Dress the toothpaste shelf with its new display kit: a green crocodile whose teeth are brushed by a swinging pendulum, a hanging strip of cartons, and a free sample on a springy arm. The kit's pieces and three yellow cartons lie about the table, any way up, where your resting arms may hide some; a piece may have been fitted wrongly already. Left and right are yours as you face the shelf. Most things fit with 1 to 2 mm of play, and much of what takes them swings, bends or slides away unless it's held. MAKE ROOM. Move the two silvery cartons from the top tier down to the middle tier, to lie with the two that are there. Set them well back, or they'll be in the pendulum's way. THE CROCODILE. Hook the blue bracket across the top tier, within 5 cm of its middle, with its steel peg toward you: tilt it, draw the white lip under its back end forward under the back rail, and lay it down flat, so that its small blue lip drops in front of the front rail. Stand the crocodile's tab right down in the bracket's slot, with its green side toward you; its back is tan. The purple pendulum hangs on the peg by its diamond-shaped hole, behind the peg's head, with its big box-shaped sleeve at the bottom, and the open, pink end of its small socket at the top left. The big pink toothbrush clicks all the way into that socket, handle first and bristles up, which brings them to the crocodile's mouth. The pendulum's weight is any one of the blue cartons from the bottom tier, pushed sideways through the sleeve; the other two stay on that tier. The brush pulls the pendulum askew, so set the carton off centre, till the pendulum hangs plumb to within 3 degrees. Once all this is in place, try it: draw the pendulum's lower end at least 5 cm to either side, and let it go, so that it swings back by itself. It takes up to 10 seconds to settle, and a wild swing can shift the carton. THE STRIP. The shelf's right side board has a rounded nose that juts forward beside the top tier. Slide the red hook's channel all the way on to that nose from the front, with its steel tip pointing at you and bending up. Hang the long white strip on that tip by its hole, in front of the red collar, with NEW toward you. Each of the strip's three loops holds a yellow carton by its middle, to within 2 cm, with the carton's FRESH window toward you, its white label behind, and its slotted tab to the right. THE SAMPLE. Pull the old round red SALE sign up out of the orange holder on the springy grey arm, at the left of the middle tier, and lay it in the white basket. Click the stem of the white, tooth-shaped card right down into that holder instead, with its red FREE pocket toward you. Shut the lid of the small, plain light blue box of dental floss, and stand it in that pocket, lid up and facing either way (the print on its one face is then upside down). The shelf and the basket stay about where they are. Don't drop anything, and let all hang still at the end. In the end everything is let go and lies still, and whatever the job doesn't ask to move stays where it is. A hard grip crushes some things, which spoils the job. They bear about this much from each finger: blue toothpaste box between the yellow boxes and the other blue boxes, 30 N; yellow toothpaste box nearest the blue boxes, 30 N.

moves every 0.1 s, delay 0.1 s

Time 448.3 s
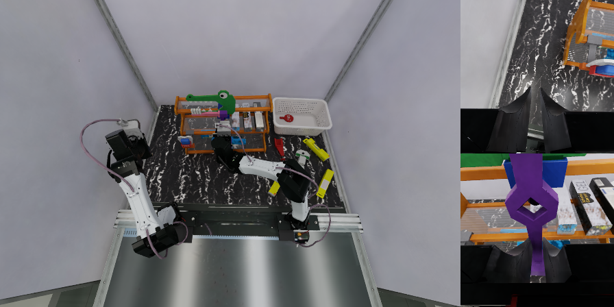C560 R491682389500510600600501500016 L409666351482561577598502522015

R500500504 L500503500
R501500504 L500503500
R501500504 L500503500
R501500504 L500503500
R501500504 L500502500
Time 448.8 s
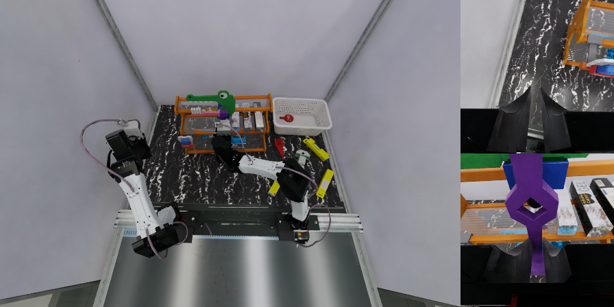C560 R491682390500510600600501500016 L409667351482562577598501522015

R501500504
R501500504
R501500505
R501501506
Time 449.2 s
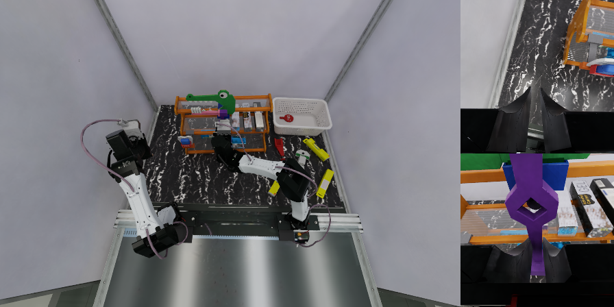C560 R491682391500510600600502500016 L409667351482562576598501522015

R501501508
R501501511
R500500500
R500500500
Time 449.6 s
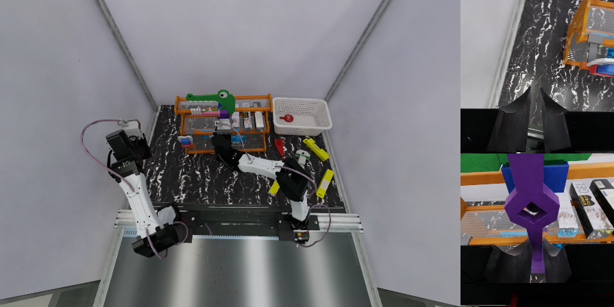C560 R491682392500510600600502499016 L409667351482562576598501522015

R499501497
R500500498
R500500498
R500500498
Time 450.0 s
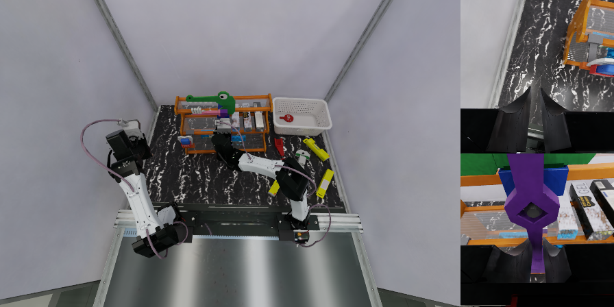C560 R491682393501510599600501499016 L409667351482562576598501522015

R501502498498501499490
R502505497496502499490
R501502499496502499490
R500500500497503501490
R500500501498502501490
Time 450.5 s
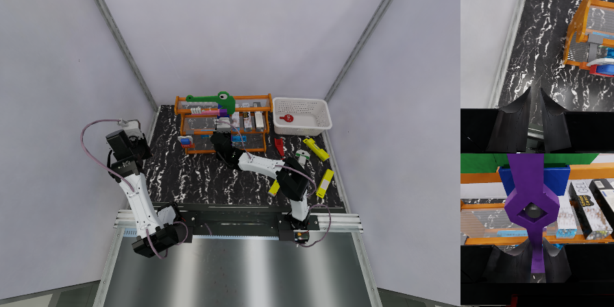C560 R491682393501513599600499499016 L409667351482562576598501522015

R500501502
R500501503
R500501504
R499501503
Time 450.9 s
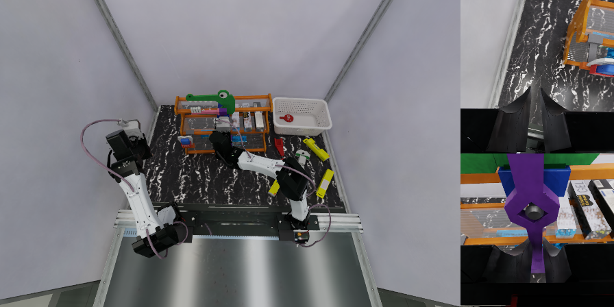C560 R492682393502514599600498498016 L409667351482562576598501522015

R499501503
R499501502
R499501502
R499501502
R499500502
hold
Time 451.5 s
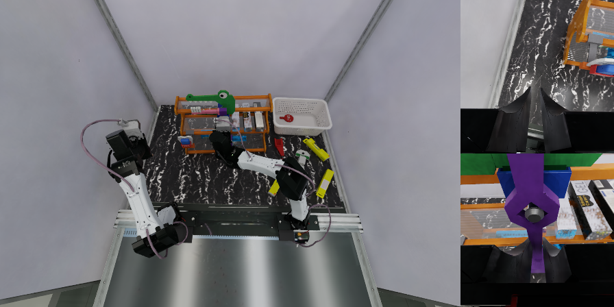C560 R491682394502514599600498498016 L409667351482562576598501522015

hold
hold
hold
hold
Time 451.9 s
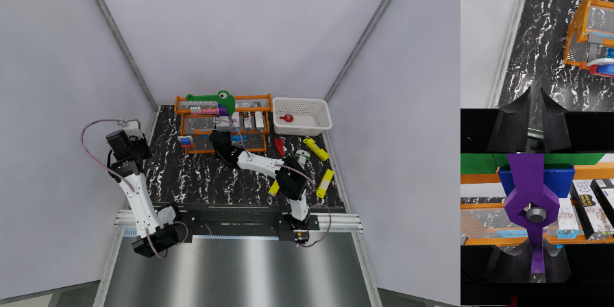C560 R491683394502514599600499498016 L409667351482562576598501522015

hold
hold
hold
hold
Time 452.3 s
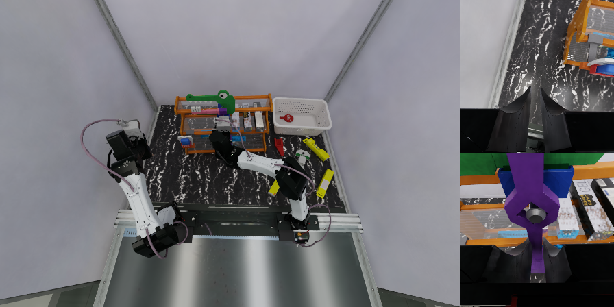C560 R491683394502514599600500498016 L409667351482562576598501522015

R501499500
R501500499499500501490
hold
R501499499
R501497500501501501490
R501495501
R501496502503502501490
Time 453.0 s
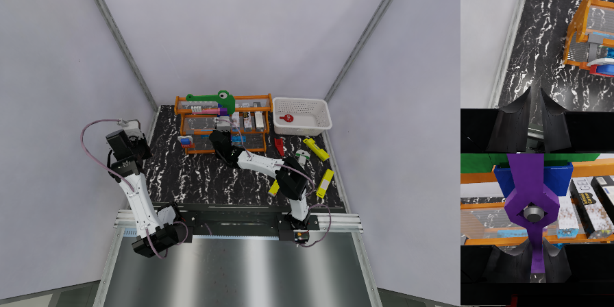C560 R491683394502515599600500498016 L409667351482562576598501522015

R500497502503502501490
R501497502502501501490
R501498502
R501498502
R501499501
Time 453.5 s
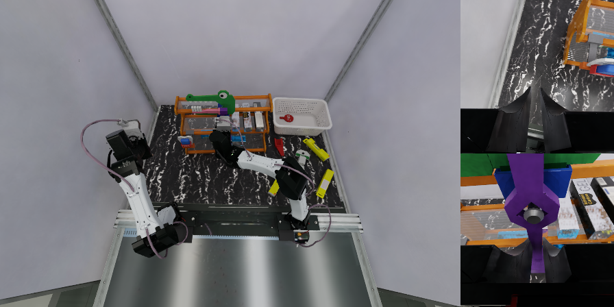C560 R491683394502514599600502497016 L409667351482562576598501522015

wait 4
R500499502
R500499503
R501506503499500497490
R502513502498500496490
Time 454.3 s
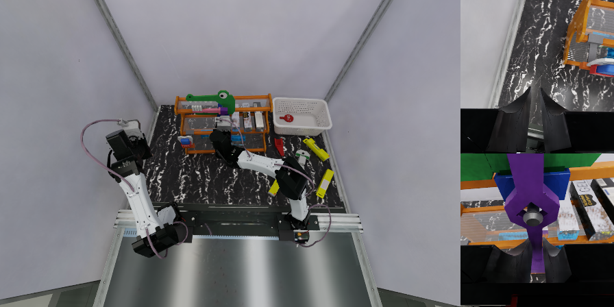C560 R491682395502514599600503497016 L409667351482562576598501522015

R502517501497500495490
R502520499496499494490
R502525498496499493490
R503530498495499492490
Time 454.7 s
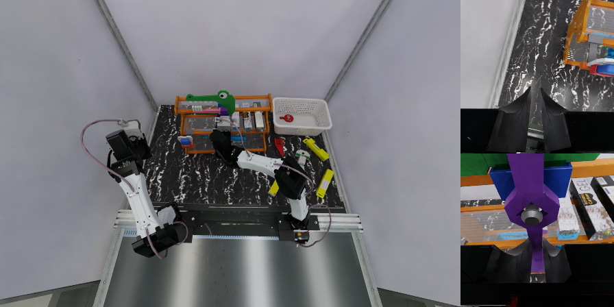C560 R491683395503514599600502497016 L409667351482562576598501522015

R503530498495499492530
R503530497495499491530
R503530497494499491528
R504531497494498490500
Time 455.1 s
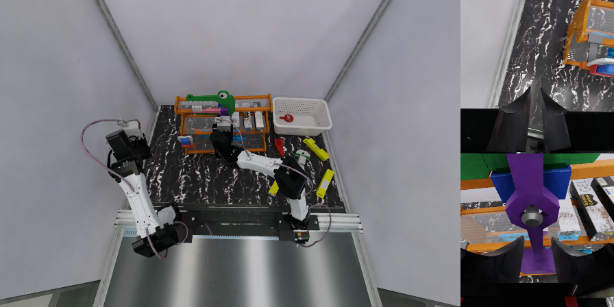C560 R491683396503513599600504496044 L409667351482562576598501522015

R504532496493498490500
R504532496493498490500
R504533496493498489500
R504533496493498489500
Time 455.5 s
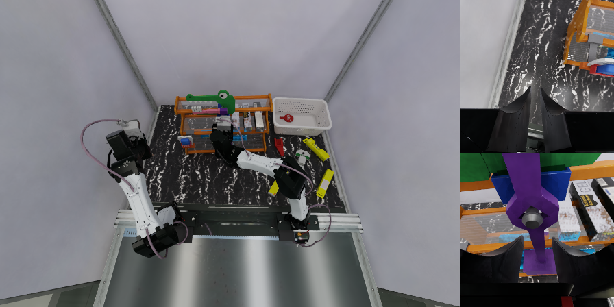C560 R491683396503512599600504496045 L409667351482562576598501522015

R504533496493498489500
R504531482493499489500
R504529470493499489500
R505529470493500490500
R504520465494499491500
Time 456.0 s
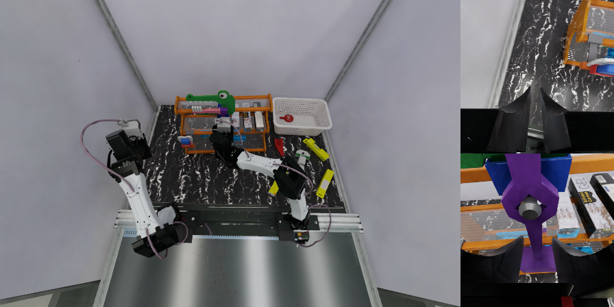C560 R491686394504514599600501496045 L409667351482562576598501522015

R505508465496499494500
R508503466496500496500
R509502473497500497500
R509503476497500497500
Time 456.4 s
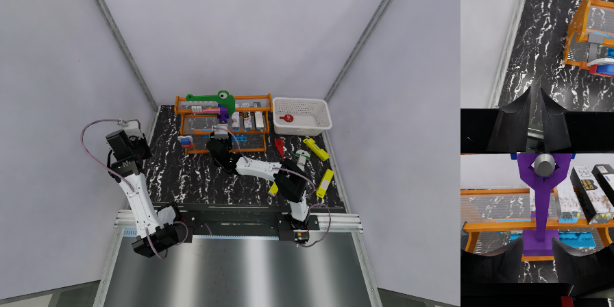C560 R490687386503516599600498498045 L409667351482562576598501522015

R510507479497500495500
R509509479496500495500
R508508478496500495500
R508507479497500495500
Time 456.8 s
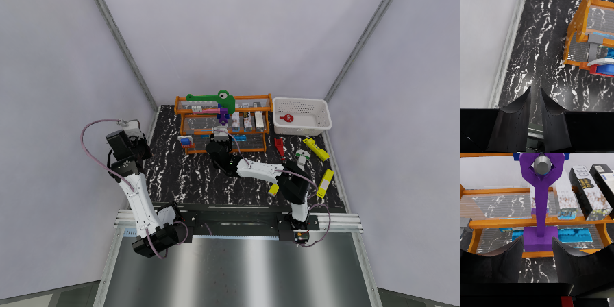C560 R490686383503516599600498498045 L409667351482562576598501522015

R509507479497500495500
R509507480497500495500
R509508482497500495500
R510508485497500495500
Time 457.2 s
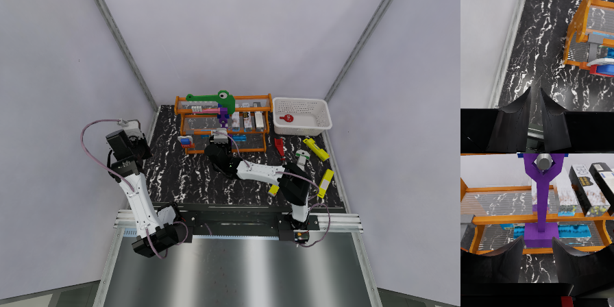C560 R489686380502516599600498498045 L409667351482562576598501522015

R510509488497500495500
R510509489497500495500
R509509489497500495500
R509509489497500495500
R509509489497500495500
R509509489497499495500
R509509489497499495500
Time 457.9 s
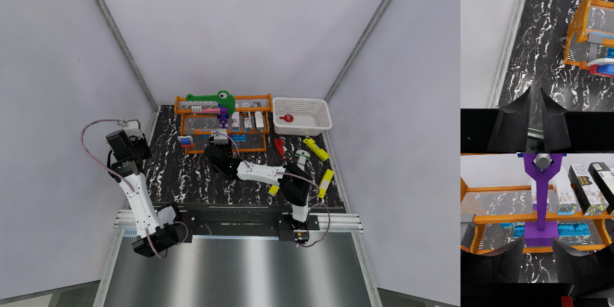C560 R490686379503516599600498498045 L409667351482562576598501522015

R508507491497499496500
R506506493498500497500
R505506493498500497500
R505506493498500496500
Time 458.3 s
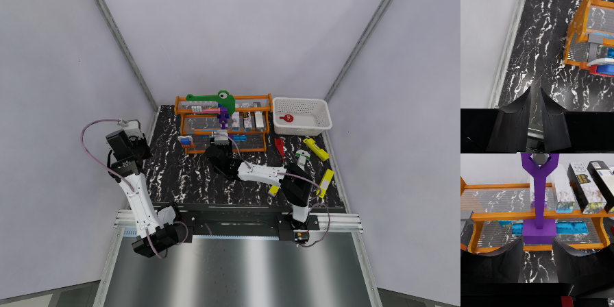C560 R490686378503516599600497498045 L409667351482562576598501522015

R505506493498500496500
R505506493498500496500
R505506494498499497500
R505506494498499497500
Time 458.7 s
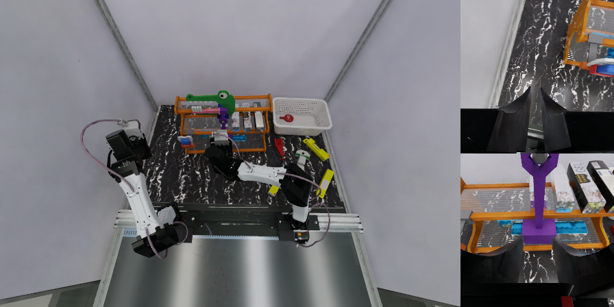C560 R491686378503517599600497498045 L409667351482562576598501522015

R505506494498499497500
R505505494498499497500
R504505494498499497500
R504505494498499497500
R504505494498499497500
R504505494498499497500
R504505494498499497500
R504505494498499497500
R503504496
R501503498
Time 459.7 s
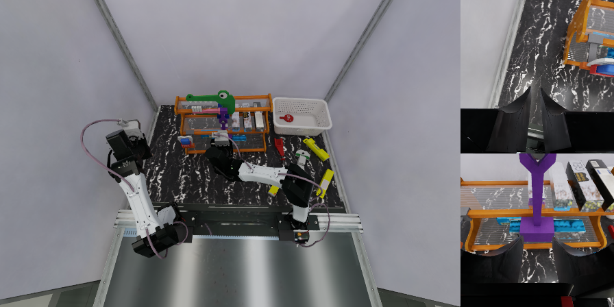C560 R491687377503518598600495498045 L409667351482562576598501522015

R500503499
R500502499
R500502499
R500502499
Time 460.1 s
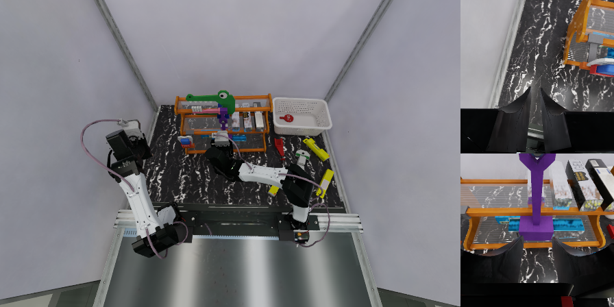C560 R492687376503518598600494498045 L409667351482562576598501522015

R500502500
R499502501
R499502502
R499502501
R499502502
R499502501
R499501501
R499502501
R499502501
R499501501
R499502501
R499502501
R499502501
R499502501
R499502502
R499501501
R499501501
R499501501
R499501501
R499502501
R499502501
R499501501
hold
R499501501
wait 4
R499505502502498493540
R498508502505496486540
R497512502507495480528
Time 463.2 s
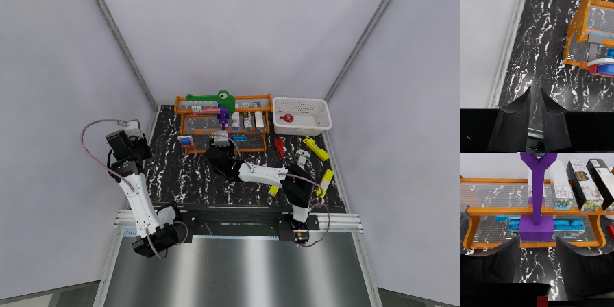C560 R491687376502518598600492499070 L409667351482562576598501522015

R497516503508494476500
R494518502508493474500
R494518501509493473500
R492517500509492473500
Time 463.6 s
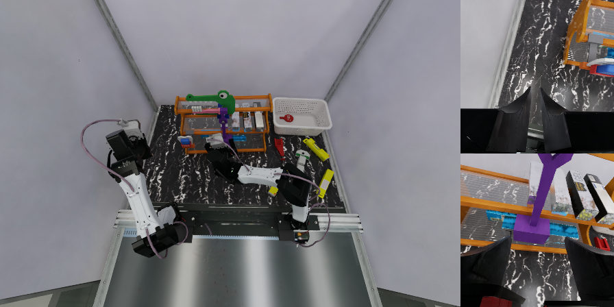C560 R491690377500512599596473503084 L409667351482562576598501522015

R492516500510492473500
R491515501510491473500
R492515500510491474500
R492514500510491474500
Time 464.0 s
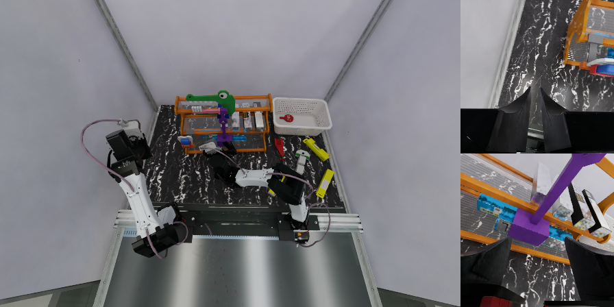C560 R490695378495505600586449507084 L409667351482562576598501522015

R493513500510491474500
R493514501510491474500
R494514502510491474500
R494515502510491474500
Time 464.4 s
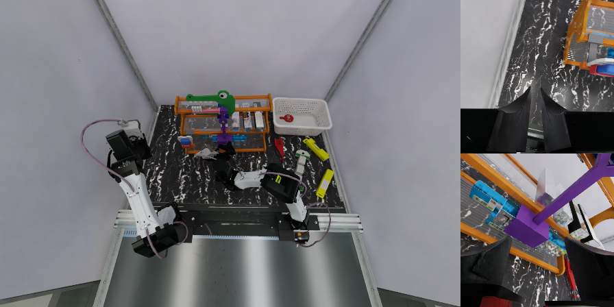C560 R488699378488500599570429508084 L409667351482562576598501522015

R494515501510491474500
R494515501510491474500
R495515501510492474500
R495515501510492474500
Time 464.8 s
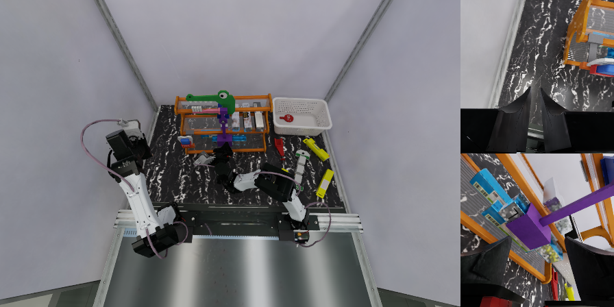C560 R486703377479497598550414508084 L409667351482562576598501522015

R496516502510492474500
R497515502510492475500
R498514502509493477500
R498512502508494481500
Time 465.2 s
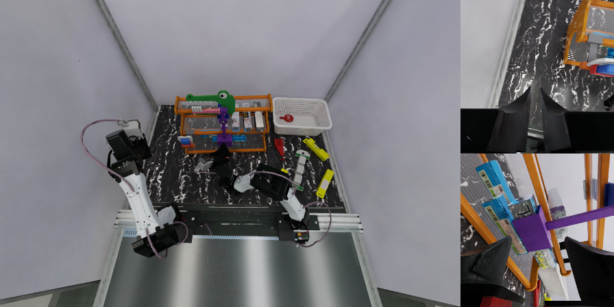C560 R485708377471496596527404504084 L409667351482562576598501522015

R498511502508494482500
R498512502508494482500
R499513502507494483500
R500512501505496487500
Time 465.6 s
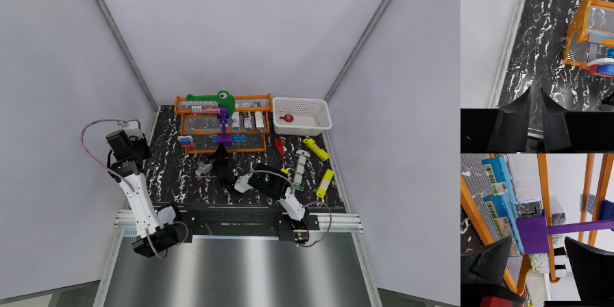C560 R484710378465496594510401500084 L409667351482562576598501522015

R501508500504497492500
R501506500503498496500
R502506500502499498500
R502507501
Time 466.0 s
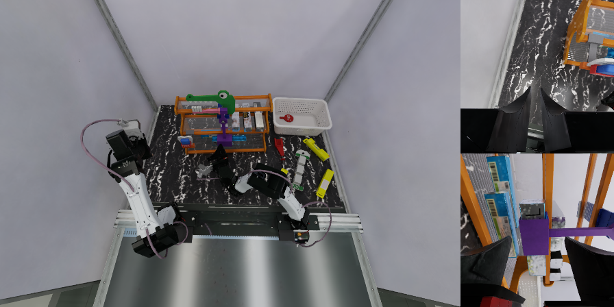C560 R483711378463497593502400497084 L409667351482562576598501522015

R502508501
R502507501
R503507501
R502507501
R502507501
R502507501
R502507501
R502507501
R502507501
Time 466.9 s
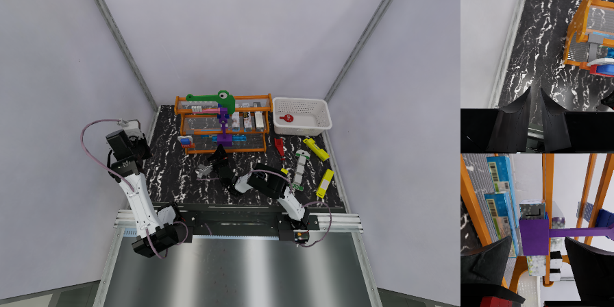C560 R483711378462497593502400497084 L409667351482562576598501522015

R502504500
R502501500
hold
hold
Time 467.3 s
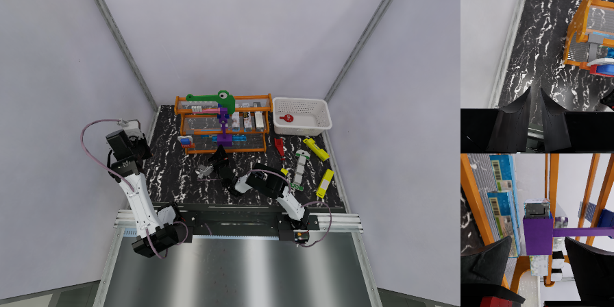C560 R483713378462496593501400497084 L409667351482562576598501522015

hold
hold
R501501507
R500502513500501499500
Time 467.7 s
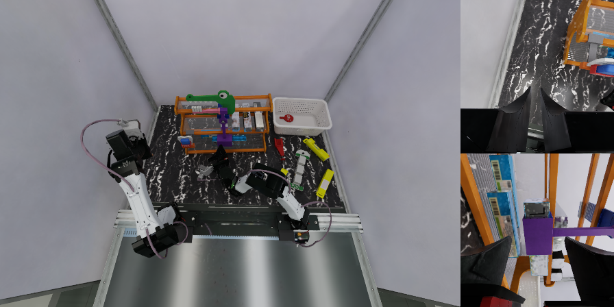C560 R484713378462496592501400496084 L409667351482562576598501522015

R498501518
R494499519
R490495513
R488493511
